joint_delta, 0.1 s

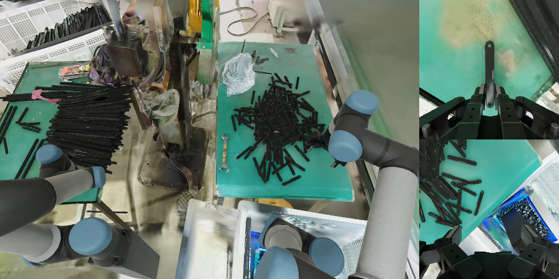R joints -205 -118 117 -88 -91 17, 318 -386 313, -3 -1 -100, -66 -75 2, 85. L joints -165 -93 151 -148 -90 -30, 241 588 27, 0 0 -100, 71 -71 0, 12. Camera -148 -15 1101, 54 4 -84, 9 -100 1

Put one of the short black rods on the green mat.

L501502503495500501514
